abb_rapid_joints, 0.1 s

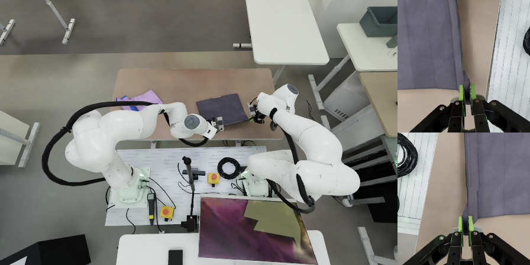R joints 7 -39 -16 -165 13 126 -114, 317 -378 90, 3 35 -94, 97 22 12, 12. L joints -53 -3 -12 -140 23 159 -2, 251 -99 89, 31 -28 -91, -94 -21 -25, 12. Camera -240 -25 1150, 41 -1 -91, -3 -100 0
T_ROB_R: MoveAbsJ [7.0,-39.3,-15.8,-164.8,12.7,125.9,-113.7], vmax, fine, tool0;
T_ROB_R: g_MoveTo 11.5;
T_ROB_L: MoveAbsJ [-52.7,-3.3,-11.7,-140.5,23.0,159.1,-2.1], vmax, fine, tool0;
T_ROB_L: g_MoveTo 11.6;

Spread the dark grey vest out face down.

T_ROB_R: MoveAbsJ [7.0,-38.4,-16.3,-165.2,12.8,126.5,-114.2], vmax, fine, tool0;
T_ROB_R: g_MoveTo 0.0;
T_ROB_L: MoveAbsJ [-52.4,-2.5,-12.3,-140.4,26.8,159.6,-6.4], vmax, fine, tool0;
T_ROB_L: g_MoveTo 0.0;
